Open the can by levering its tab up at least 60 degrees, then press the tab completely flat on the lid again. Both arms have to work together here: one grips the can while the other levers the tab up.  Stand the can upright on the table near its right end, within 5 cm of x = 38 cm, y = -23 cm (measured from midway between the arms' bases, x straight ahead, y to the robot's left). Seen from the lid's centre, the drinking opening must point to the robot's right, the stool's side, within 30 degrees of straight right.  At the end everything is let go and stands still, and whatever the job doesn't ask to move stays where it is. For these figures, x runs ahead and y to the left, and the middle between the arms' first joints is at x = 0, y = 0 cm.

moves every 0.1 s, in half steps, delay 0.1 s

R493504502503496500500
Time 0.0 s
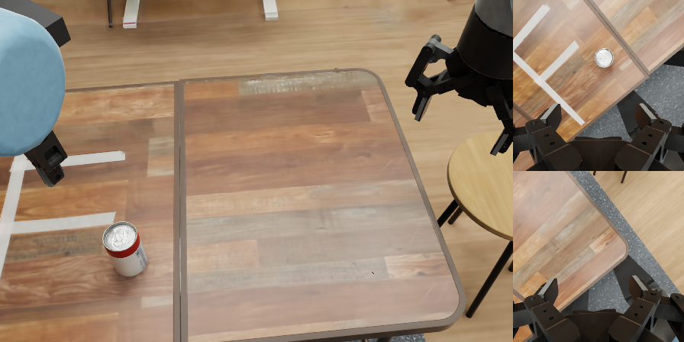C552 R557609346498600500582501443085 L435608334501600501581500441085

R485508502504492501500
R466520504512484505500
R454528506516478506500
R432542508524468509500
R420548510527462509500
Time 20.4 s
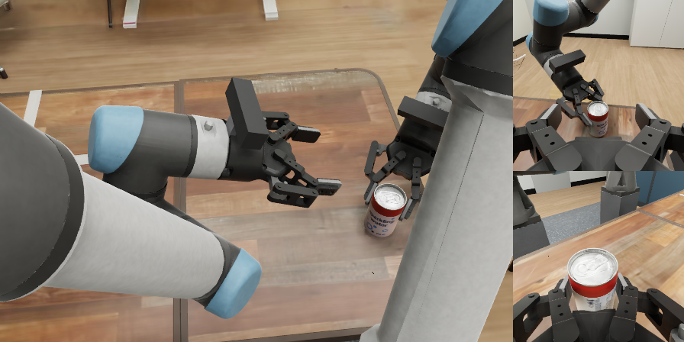C552 R552671360453546424415500553050 L524631355590539520522500402085

R500500500500500500535
R500500500500500500529
R503498506500500500516
R505494510
R514486524
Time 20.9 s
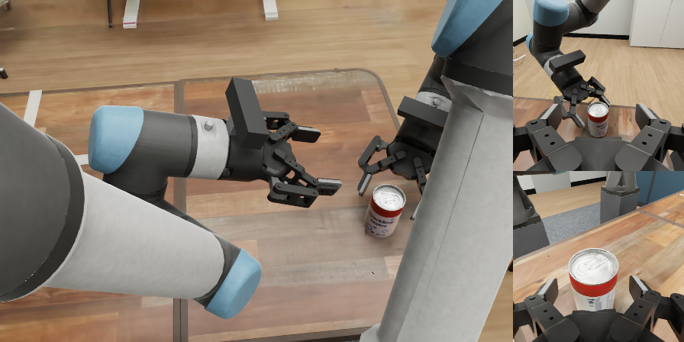C552 R552671361453545424415500553085 L524631355590539520522500402085

R520480532
R530468544
R534458551
R536452552
R532454548
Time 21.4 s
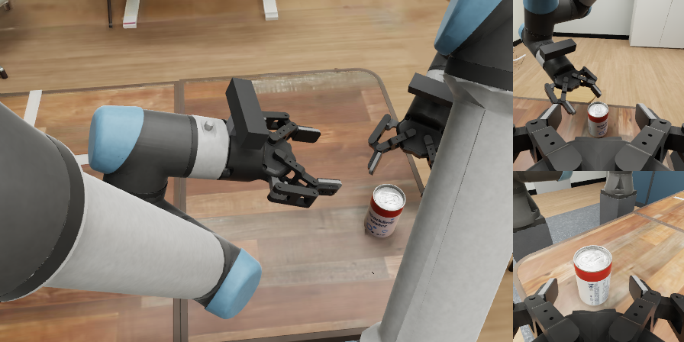C552 R558664370453545424415500553085 L524631355590539520522500402085

R523466535
R517476526
R510488512
R506494505
hold
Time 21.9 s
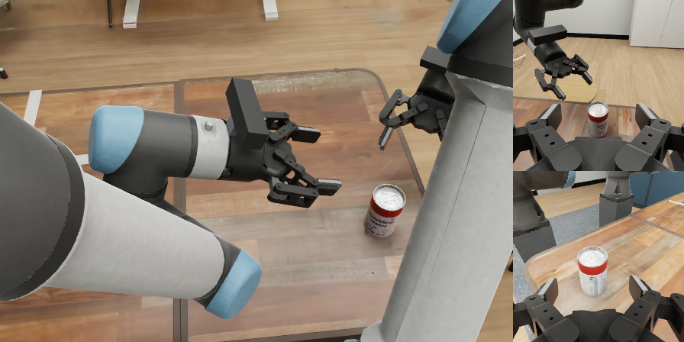C552 R561659375453545424415500553085 L524632355590539520522500402085

hold
hold
hold
hold
hold
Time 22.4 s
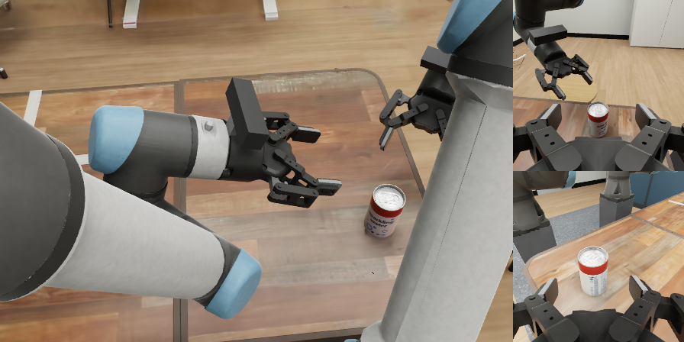C552 R561659375453545424415500553085 L524632355590539520522500402085

hold
hold
hold
hold
hold
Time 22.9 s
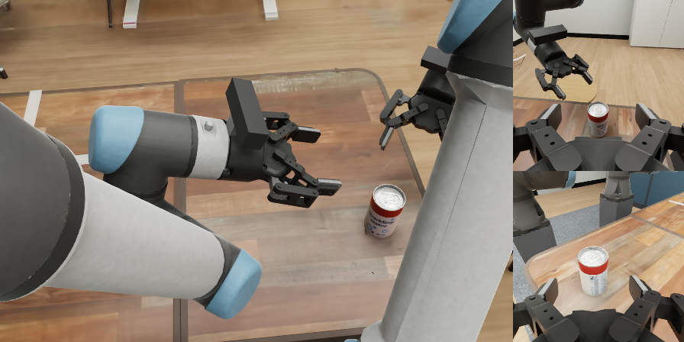C552 R561659375453545424415500553085 L524632355590539520522500402085

hold
hold
hold
hold
hold
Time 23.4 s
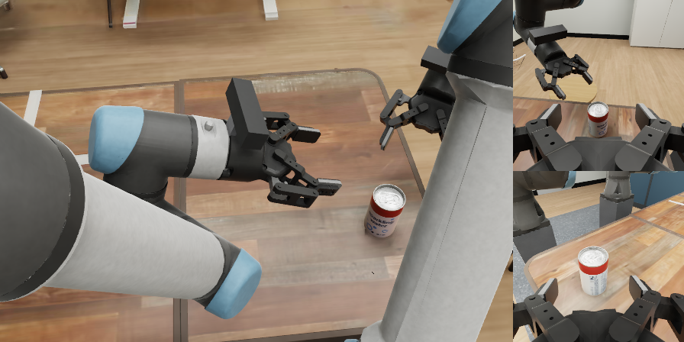C552 R561659375453545424415500553085 L524632355590539520522500402085

done
